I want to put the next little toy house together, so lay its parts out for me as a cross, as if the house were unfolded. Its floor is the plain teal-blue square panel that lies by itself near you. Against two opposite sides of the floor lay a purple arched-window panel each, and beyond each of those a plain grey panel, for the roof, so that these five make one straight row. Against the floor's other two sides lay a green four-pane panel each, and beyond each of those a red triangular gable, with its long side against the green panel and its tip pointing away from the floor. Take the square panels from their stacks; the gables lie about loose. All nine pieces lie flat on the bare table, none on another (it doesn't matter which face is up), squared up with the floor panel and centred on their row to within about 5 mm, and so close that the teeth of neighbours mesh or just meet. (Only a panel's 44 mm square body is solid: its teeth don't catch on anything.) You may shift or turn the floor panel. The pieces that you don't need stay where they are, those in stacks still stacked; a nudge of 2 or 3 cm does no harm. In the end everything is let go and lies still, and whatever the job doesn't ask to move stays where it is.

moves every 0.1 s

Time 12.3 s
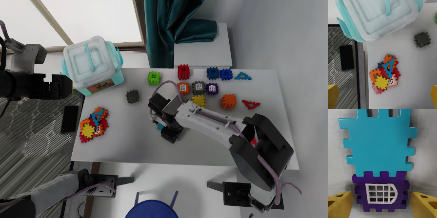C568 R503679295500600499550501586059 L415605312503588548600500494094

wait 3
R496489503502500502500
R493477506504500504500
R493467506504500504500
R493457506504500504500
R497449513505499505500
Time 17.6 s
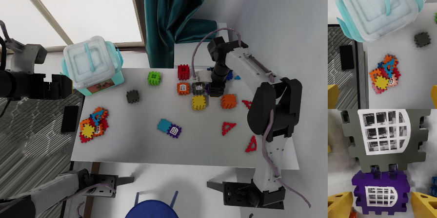C568 R548675344500600498505502600051 L415605312503588547600500494094

R499500500500500500468
R500500500500500500485
R500500500500500500486
R499488503502501501486
R498477506505501501486
R498469506505501501490
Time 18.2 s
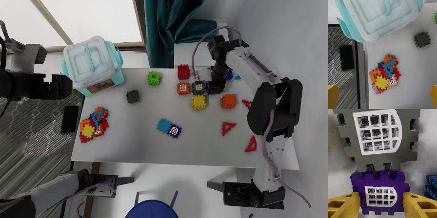C568 R548674345500600500505500600043 L415605312503588547600500494094

R499463503504501501490
R495460498502502500490
R491460495502502500490
R475467484502505501490
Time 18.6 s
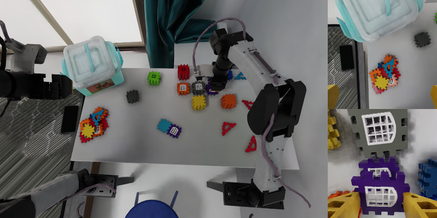C568 R547666345500600499508501600043 L415605312503588547600500494094

R459475473502508501490
R441481457501512500490
R434486445499515500490
R432489443500519500490
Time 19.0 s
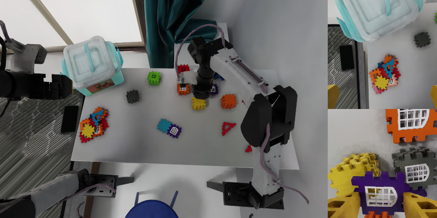C568 R528664332501600497516503599043 L415605312503588547600500494094

R434490445501521501490
R433489448501523501490
R432488449501523501490
R433491453501523501490
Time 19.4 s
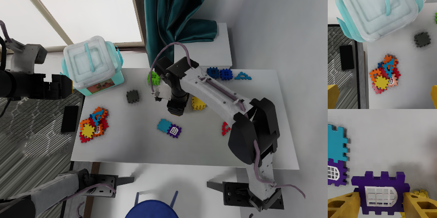C568 R508664317502600497530502595043 L415605312503588547600500494094

R432494459502522502490
R446506471501519501490
R461519479499516499490
R478523490498512498490
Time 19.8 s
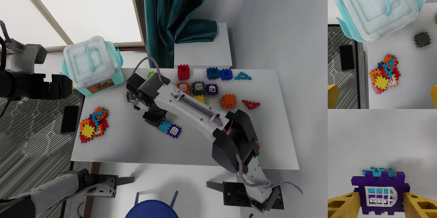C568 R486666305500600499545501589043 L415605312503588547600500494094

R488521498499508498490
R492514502500504499490
R493510503
R495505502
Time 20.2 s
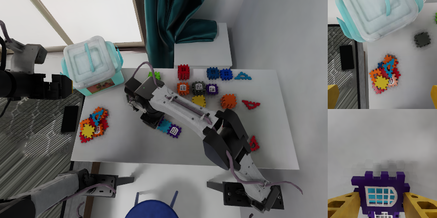C568 R485671306501600498550501587043 L415605312503588547600500494094

R497502501
R497500500
R498500500
R498500500
R498500500
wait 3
R497506501
R496511502
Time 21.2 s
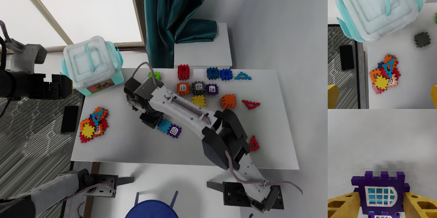C568 R483672306500600499550501586043 L415605312503588547600500494094

R496515502
R499510501
R499507500
R498506501
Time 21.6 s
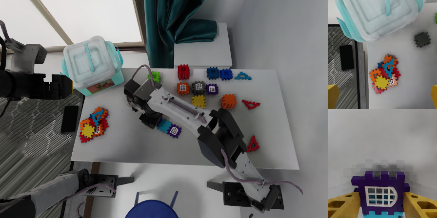C568 R482675307500600498550501586043 L415605312503588547600500494094

R497507501
R498509501
R498509501
R498507501
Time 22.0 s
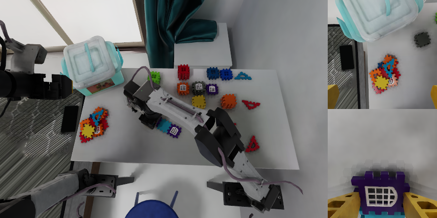C568 R482678307501600498550501586043 L415605312503588547600500494094

R499503501
hold
hold
hold
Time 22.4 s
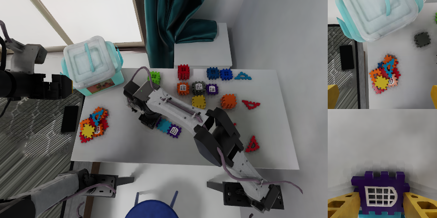C568 R481679308501600498550501586043 L415605312503588547600500494094

hold
hold
R500500499500499500518
R500500499500499500518
R501500499500499500512
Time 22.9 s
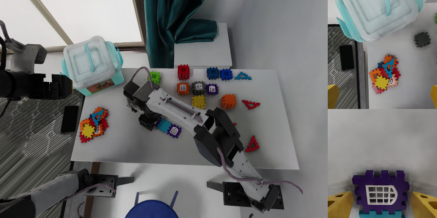C568 R481679307501600498550501587059 L415605312503588547600500494094

R501500500
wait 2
R499490502501500501500
R496479504503500503500
R496468504503500503500 L504504500499502500466
R498459503502500503500 L508508500498504500466
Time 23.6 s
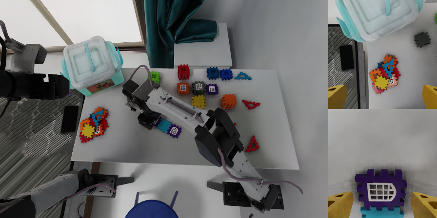C568 R481677308500600499550501587059 L415605312503588547600500494077

R505450502503501503500 L524519501495512501484
R511445501503503504500 L538529501492520502500
R530436500504509505500 L551539502488530504500
R544426501506514508500 L556545504486536506500
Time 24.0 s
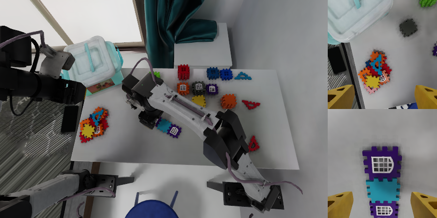C568 R485664306500600499552501585059 L429614312512592536596499471061

R565421499506520508500 L554553508485540509500
R575425499506523508500 L551556511486542510500
R577429497506524508500 L544559517487544512500
R578433494506525507500 L540560522488545513500
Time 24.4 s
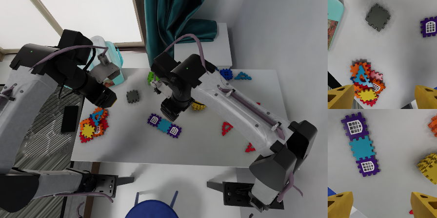C568 R508639307492599507570500572059 L446633316514598513575498434061

R578436492506525506500 L531560528491544514500
R577439492507524506500 L526555534494543514500
R577445492507524506500 L519545537499536511500
R577451492507524505500 L515541536501529508500
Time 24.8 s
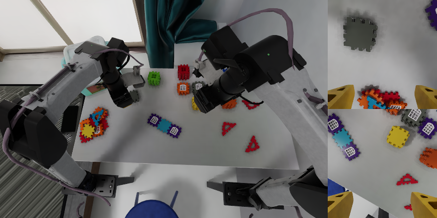C568 R533619306489598517586501551059 L454654325503600497544496410061

R576460491508523505500 L510534528502519505500
R574465492509522505500 L508530523503512502500
R574475490509521504500 L507520516503507501500
R574487487508520503500 L505515510501505501500
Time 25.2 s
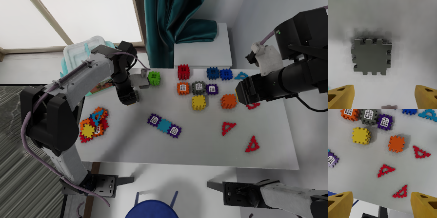C568 R560609306492595531597500524059 L456663332500600499535499406061

R570496487507518503500 L504510504500504501500
R567499489507517502500 L503506503500504500500
R556500489507513502500 L503503503500503500500
R546500490506510502500 L503503502
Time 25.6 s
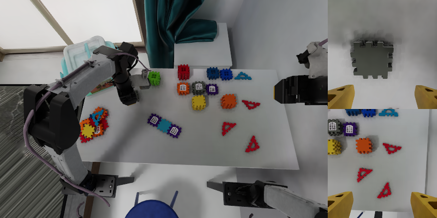C568 R584608305500592539600500500059 L456665332500600499534499406061

R526500491504505502500 L503503502
R512500493503501502500 L503502502
R502500494502499502500 L503501502
R499499494 L503500503
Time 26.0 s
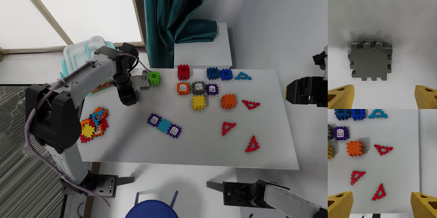C568 R590608305501591541600501496059 L456666332499600498533498405061

R497499494 L502499503
R497499494 L502498503
R498499494 L501498502
R498499494 L501499502
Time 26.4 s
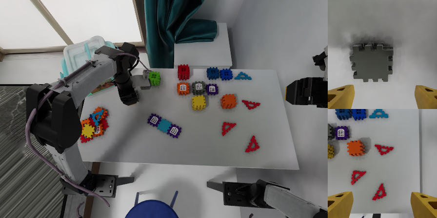C568 R589608304501591542600501496059 L457666332500600498532499405061

R498499495
R499499497
hold
hold
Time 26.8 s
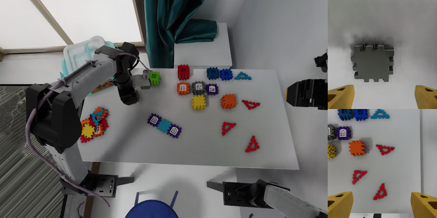C568 R589608303500590543600502497059 L457665332500600499532499405061

hold
hold
L502507503
L503512506
L503515506
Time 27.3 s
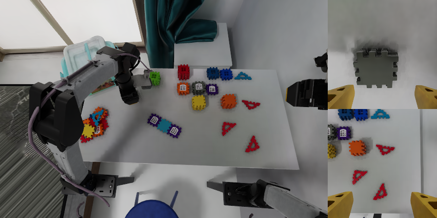C568 R589608303499590543600502497059 L457667334500600499532500405061

L501510503
L501507503
L502506504
L502508504
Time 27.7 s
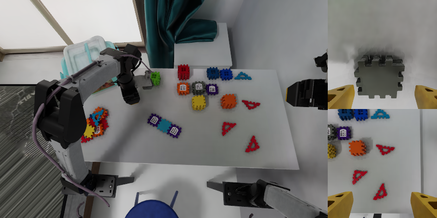C568 R589608303499590543600502497059 L458671335500600499532499405061

L501509502
L501508502
L501508502
L501505501
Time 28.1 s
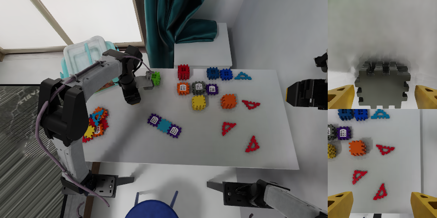C568 R589608303499590543600502497059 L458674336500600499532499405061

L500503500
hold
hold
hold
L500500500501500500468
